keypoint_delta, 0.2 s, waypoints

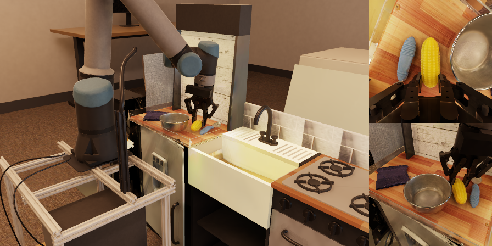R 56 446 1224, -10 99 8, -93 -12 34, 27. Camera 472, 0 35 94, 100 0 0

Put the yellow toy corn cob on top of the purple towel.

R500495500475496509525503491
